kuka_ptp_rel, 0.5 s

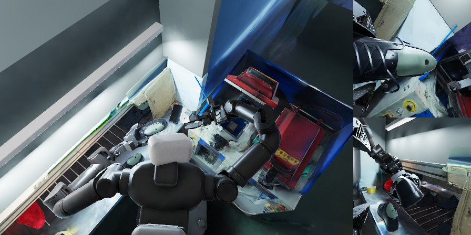R joints 63 -136 -39 -91 -136 46 56, 363 -50 305, -26 94 -20, 15 -17 -97, 92. L joints 44 54 8 -134 3 -4 -11, 372 160 199, 71 -66 -26, -66 -49 -57, 84. Camera -130 -47 1351, 46 3 -89, 6 -100 0

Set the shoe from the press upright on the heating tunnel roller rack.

R: PTP_REL {A1 0.04, A2 0.02, A3 0.07, A4 -0.12, A5 0.00, A6 -0.14, A7 -0.02}
L: PTP_REL {A1 -28.37, A2 -9.22, A3 -16.96, A4 -1.65, A5 18.30, A6 49.48, A7 1.97}
L: GRIP(43.0)
